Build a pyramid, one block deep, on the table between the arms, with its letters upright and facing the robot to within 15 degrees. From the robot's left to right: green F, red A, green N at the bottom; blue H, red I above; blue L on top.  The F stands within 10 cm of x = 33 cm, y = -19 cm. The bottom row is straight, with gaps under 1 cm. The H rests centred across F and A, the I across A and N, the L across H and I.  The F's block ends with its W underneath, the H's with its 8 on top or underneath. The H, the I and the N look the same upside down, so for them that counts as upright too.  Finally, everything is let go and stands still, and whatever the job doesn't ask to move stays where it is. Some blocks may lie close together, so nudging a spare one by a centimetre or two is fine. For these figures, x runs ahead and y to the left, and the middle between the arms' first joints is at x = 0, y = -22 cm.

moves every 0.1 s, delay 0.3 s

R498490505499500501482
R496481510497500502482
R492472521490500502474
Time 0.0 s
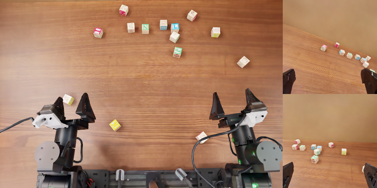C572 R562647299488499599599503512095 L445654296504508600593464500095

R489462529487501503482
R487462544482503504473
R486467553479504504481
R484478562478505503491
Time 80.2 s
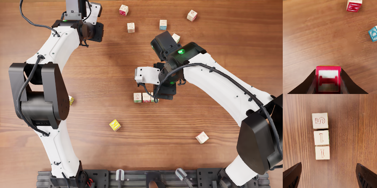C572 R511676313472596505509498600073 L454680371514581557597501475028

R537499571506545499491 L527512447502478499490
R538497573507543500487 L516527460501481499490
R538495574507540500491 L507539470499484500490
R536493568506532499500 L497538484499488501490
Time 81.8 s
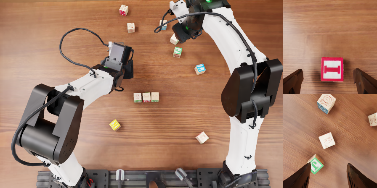C572 R535674365491593535584489553049 L473691339497584554600502503073

R508496506502502498500 L505492507481465465500
R508496506502502498500 L507495506479463466500
R507496506502502498500 L507495505478462467500
R507496506502502498500 L508495506477461468500
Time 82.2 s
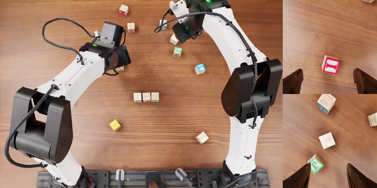C572 R535674365491593535584489553049 L472682340505591540593481530073

R508496506502502498500 L508495506477460469500
R508496506502502498500 L509497506475460471500
R508496506502502498500 L509498505474460473500
R507496506502502498500 L509500506473460475500
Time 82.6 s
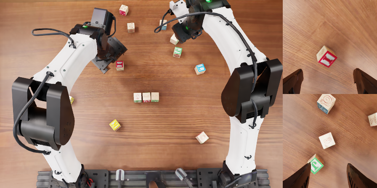C572 R535674365491593535584489553049 L473680340520596522567471568073

R507496506502502498500 L508502505471460476500
R507496506 L507513505476466479500
R506496506 L507523505480472483500
R506496506 L506530502486482488500
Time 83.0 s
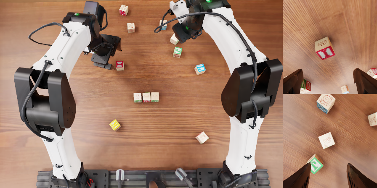C572 R535674365491593535584488552049 L474680341536593507528482594073

R506496506 L505535501491489492500
R506496506 L502534497493494495500
R506496506 L500532494493496496500
R505496505 L499522495495497497500
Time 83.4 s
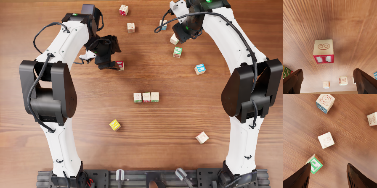C572 R535674365491593535584488552049 L476686344547588503503495600073

R503497503 L499514496496497497500
L498509497496497498500
L498508497496497498500
L498507497496497498500
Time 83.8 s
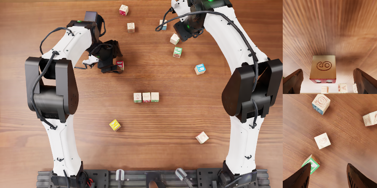C572 R536674366493593537585487551049 L476693343548588502500498600073

L498507497496498498500
L498507497497498498500
L498507497497498498500
L498508497497498498500
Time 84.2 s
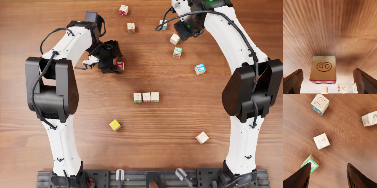C572 R537673367493593537585486551049 L476693343548588502500498600073

L498507497497498498500
L498507497497498498500
L498507497497498498500
L498507497497498498500
L498507497497498498500
L499506498497498498500
L499505499497498498500
L500504499
hold
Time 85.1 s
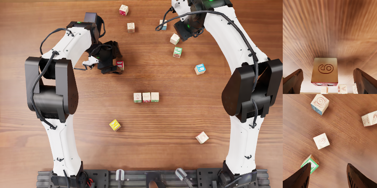C572 R537673367493593537585486551049 L476694343549587501499499600073

hold
hold
L500501500500500500460
L500501500500500500460
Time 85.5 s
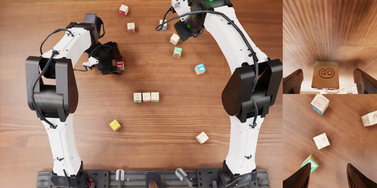C572 R537673367493593537585486551049 L476695343550587501498501600073

L500500500500500500460
L500500500500500500465
L500500500500500500471
L500500500500500500471
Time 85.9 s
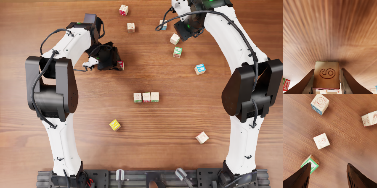C572 R537673367493593537585486551049 L476695342550587500498501600032

L500500500500500500471
L500475504503500500490
L500449507505500499490
L507438496511507506490
L514431490519515512490
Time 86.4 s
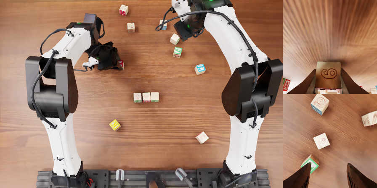C572 R537673367493593537585486551049 L476695342550587500498501600030

L520436478527523521490
L525449468530528527490
L523465464532530531490
L516473465532529533490
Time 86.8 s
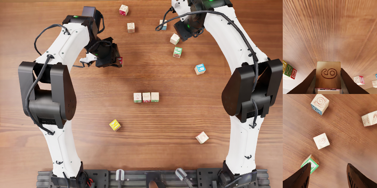C572 R537673367493593537585486551049 L478682339545589503504495600030

L511476465532528535490
L510476467533527535490
L509478469534527535490
L508480470534526535490
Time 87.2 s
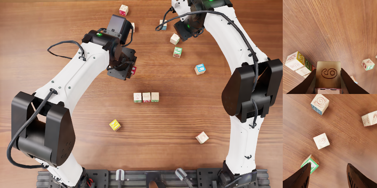C572 R537673367493593537585486551049 L490673325525595519539472588030

L507482471534525536490
L507483472534524536490
L507484473535524535490
L508484473536524534490
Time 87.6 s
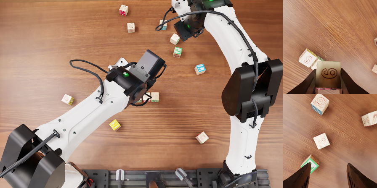C572 R537673367493593537585486551049 L498672311507590542573467559030

L507487476534523532490
L506489479532521530490
L501495488526514524490
L498503493521509520490
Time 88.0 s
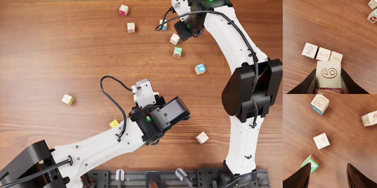C572 R537673367493593537585486551049 L505675298499575567595481524030

L494509499514504514490
L493510500510502511490
L495501501508501507490
L497495501506501505490
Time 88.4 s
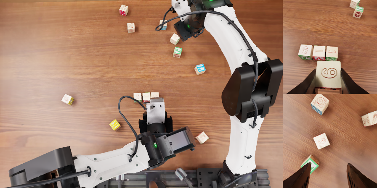C572 R537673367493593537585486551049 L508678293500559581600496504030

L498491501506501504490
L499490501506500503490
L499490501505500503490
L499491500505500503490
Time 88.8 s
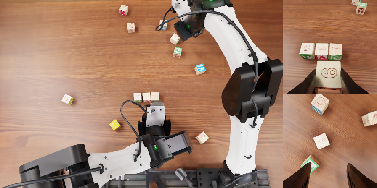C572 R537673367493593537585486551049 L506682293498556583600500503030

L499491500505500503490
L499491500505501503490
L499491500505501503490
L499491500505500503490
L499491500505500502490
L499491500505500502490
L499491500505501503490
L499491500505500503490
L499491500505500502490
L499491500505500502490
L499491500505500503490
L499491500505501503490
L500491500505501502490
L499491500505500502490
L499491500505500502490
L499491500505500502490
L499491500505500503490
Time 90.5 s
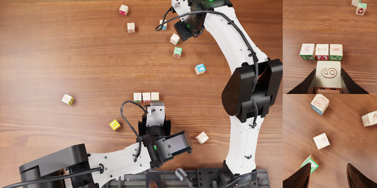C572 R537673367493593537585486551049 L506682293497556583600501502030

L499491500505500503490
L500491500505500502490
L499492509505500502490
L499493518505500502490
L498494526504501504490
L494498531502501506490
L495502530501502507490
L497505528501503507490
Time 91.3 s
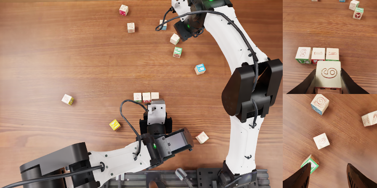C572 R537673367493593537585486551049 L508681296499553585600497503030

L499509519501503506490
L500511510501503506490
L500511503501502505490
L498510501501501505490
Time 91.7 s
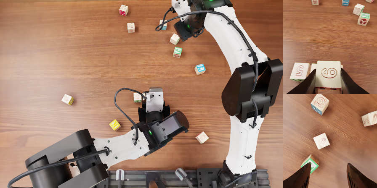C572 R537673367493593537585486551049 L506683306498553585600498504030

L497505501501501504490
L497499501502501503490
L497497501502500503490
L497497501501500503490
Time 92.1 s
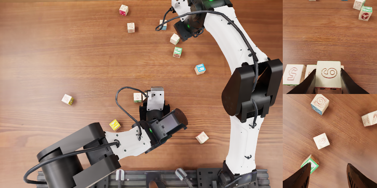C572 R537673367493593537585486551049 L507688307498554584600501502030

L497497501
L497497501
L497497501
L497497501
L497497501
L497497501
L497497501
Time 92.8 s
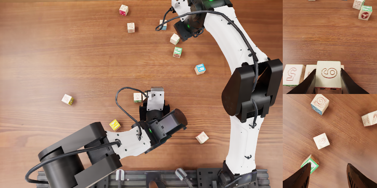C572 R537673367493593537585486551049 L507689307499553585600501501030

L498497501
L498497501
L498497501
L498497501
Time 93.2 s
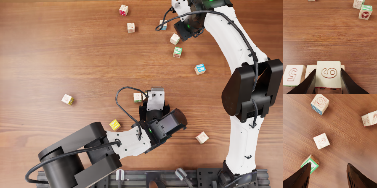C572 R537673367493593537585486551049 L507689307498553585600502501030

L498497500
L499497500
L499497500
L500497500
L500497500
L500497500
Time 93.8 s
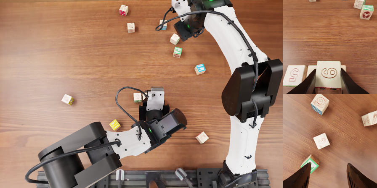C572 R537673367493593537585486551049 L506688307497553585600503501030

L500497500
L500497500
L501498500
L501498500
L501498500501500499535
L501498500501500499535
L501498500501500499527
L501498500
L501498500
L501498501
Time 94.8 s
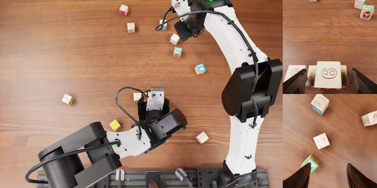C572 R537673367493593537585486551049 L506689307497553585600504501063

L501497501
L501498500
L501498500
R489501506501503502500 L501498501
R478502512503506503500 L502497501
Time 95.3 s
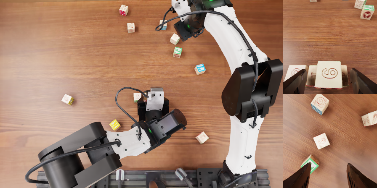C572 R537673367493593537585486551049 L506689307497553585600504501063

R472505517506514506500 L505477503502500497511
R467507516508520508500 L509456505503500494511
R468505519512528510500 L507439506503500494505
R472504519513534511500 L507430508503499494500
R480511517511535511500 L485444513496497500500
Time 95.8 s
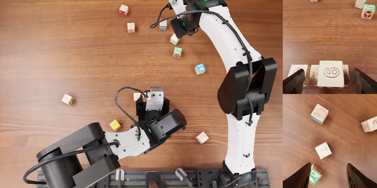C572 R532674371492591542589488543049 L505687307496553584600505501071

R485520516509534510500 L464459519489495506500
R493529516505526507500 L448476523484495510500
R498531516503519504500 L447484524481496510500
R501523517503512502500 L446497523478498512500
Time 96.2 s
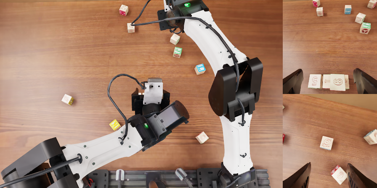C572 R521672380496581559599495514049 L500670308491556583599509505073

R500514517504507501500 L446506524476498513500
R499503513504504501500 L445508524476499514500
R500498509503502500500 L444509525477500514500
R501496506503502500500 L442508524478500513500
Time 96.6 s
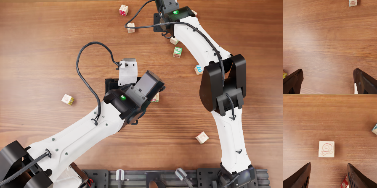C572 R520683384503580559600499496049 L475666315471569566595528512073

R501497504 L439507524478500513500
R502499503 L437508524479500513500
R502499503 L436509524479500513500
R502499502 L435508524480500511500
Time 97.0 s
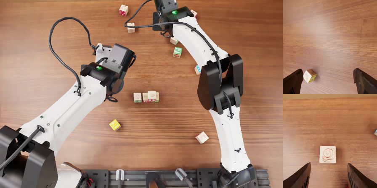C572 R519683386503579561600500495049 L452668321454577544588547511073

R502499502 L433507525481500511500
R502499502 L433506524484501510500
R502499502 L435506523485501509500
R502499502 L443504521489502507500
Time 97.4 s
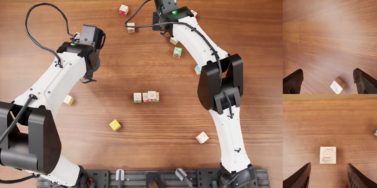C572 R519683386503579561600501494049 L429671328442578524581559504073

R502500501 L450502522492503505500
L461501520495503503500
L468500519497503502500
L481501515498503501500
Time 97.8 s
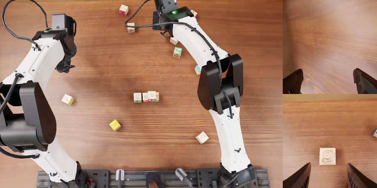C572 R519683387504579562600500494049 L407673333435575511576565497073

L491502512
L498502510
L499502510
L499503510
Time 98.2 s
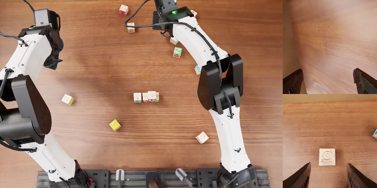C572 R519683387504578562600500493049 L397673335434574509574567492073

L500503510
R500502499 L499503510
L499503510
L500503510
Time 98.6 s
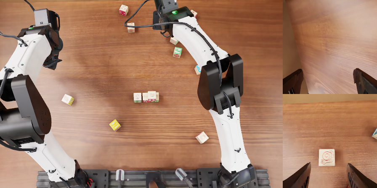C572 R520683387504578562600500493049 L397673335434574509574567491073

L499503510
L500503510
L500503510
L499503510
L499503510
L499503510
L500503510
L500503510
L500502507
L500501507
L500501507
L500502506
L500502506
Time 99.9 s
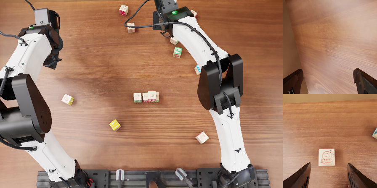C572 R520683387504578562600500493049 L397673336434574510574567491073

L500502506
L500502506
L500502506
R498508505500499500500 L500502506
R497515510 L500502505
R497521516500498500500 L501501503
R498518520 L501501502
R498509519502498501500 L501501502
R498502517503497501500
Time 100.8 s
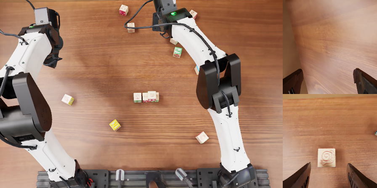C572 R519687388505579561600499493049 L397673337434574510573567491073

R499498516503498501500
R501497514502498501500
R501496511502498501500
R502494508502498501500
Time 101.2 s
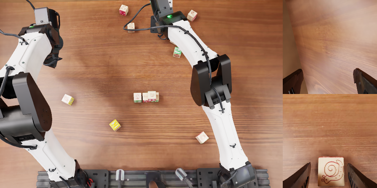C572 R518695391505579561600499494049 L397673338434574510573567491073

R501491507502498501500
R501490507502498502500
R501490507502498502500
R501490507502498502500
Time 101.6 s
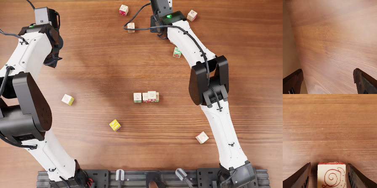C572 R518696393505579560600498494049 L397673338434574510574567491073

R501490507502498501500
R501490507502498501500
R501493505
R500496504
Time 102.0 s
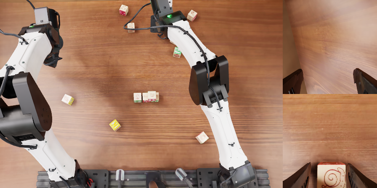C572 R518696393505579561600499494049 L397673338434574510574567491073

R500497503
R500497503
R500497503
R500497503
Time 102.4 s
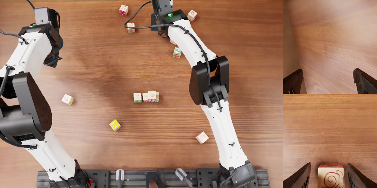C572 R518695394504579561600499494049 L397674338434575510574567492073

R500497503
R500497503
R500497503
R500497503
R500497503
R500497503
R500497503
R501497503
R501497502
R501498502
R500498501
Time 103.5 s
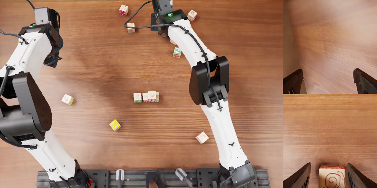C572 R518695394503579562600500495049 L397674338434575510574567492073

R500498501
R500498501501500500460
R501498501501500500460
R501499501500500500472
R501499500500500500472
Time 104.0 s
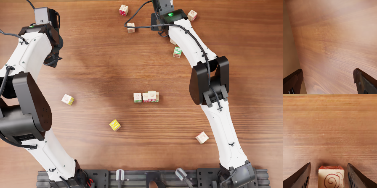C572 R518694394503579562600500495039 L397674338434575510574567492073

R501499500500500500472
R500478501505500500490
R500457501509500500490
R492443487508503500490
